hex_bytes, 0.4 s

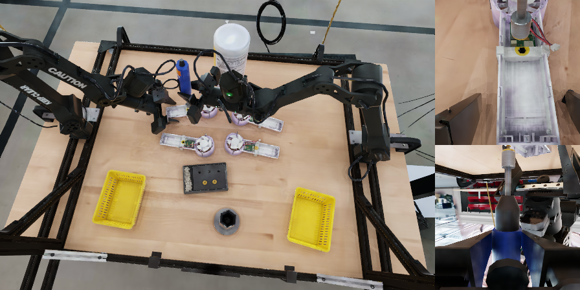R -95 655 441, -89 22 39, -40 0 -91, 33. L -140 768 427, 69 71 12, 17 0 -98, 67. Camera 790, 1 93 37, 100 -1 0

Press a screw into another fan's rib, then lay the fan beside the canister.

8038037FD7F97FE7FFFFF8077FE7FF8057FC815A5D
